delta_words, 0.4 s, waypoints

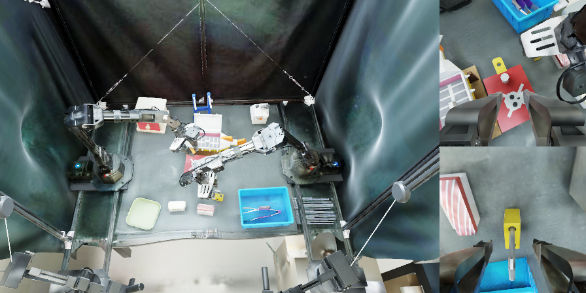R -8 1275 549, 27 96 -6, 20 0 98, 45. L -98 1157 691, 53 79 -30, -49 0 -87, 26. Camera 1340, 1 85 53, 100 -1 0

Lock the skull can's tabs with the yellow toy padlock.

R right 1 down 38 near 2 ccw 1 tipleft 1 open 1 L right 0 tipaway 0 open 1
